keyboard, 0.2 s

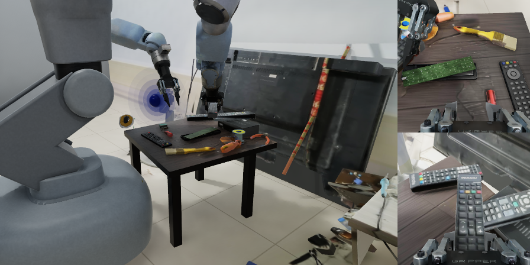R 59 354 1254, 6 77 64, 100 0 -10, 37. L -106 329 1278, 29 80 -53, -88 1 -47, 41. Camera 448, 0 34 94, 100 0 0

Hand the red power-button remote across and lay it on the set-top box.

R> d21 r1 s3 e8 x13 L> a10 f11 s13 q1 x3
